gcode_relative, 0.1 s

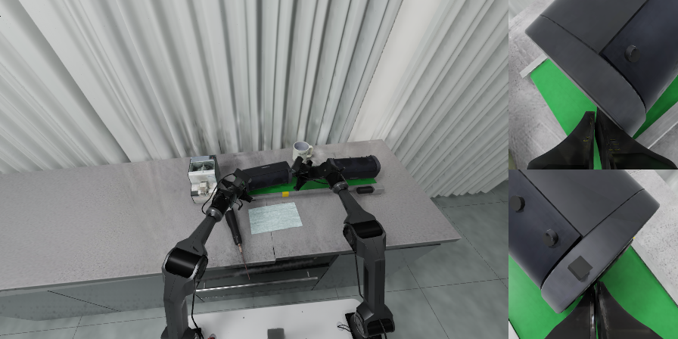R 574 -162 85, 54 47 -70, 80 -54 26, 0. L 530 85 82, 70 -26 -67, -57 -76 -30, 0. Camera -41 48 827, 67 -3 -74, -8 -100 -3

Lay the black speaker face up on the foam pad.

T1 G91 G1 X0.1 Y-0.5 Z-0.7
T2 G91 G1 X0.3 Y0.3 Z-0.7 A0.2 B0.0 C-0.3 S0.0
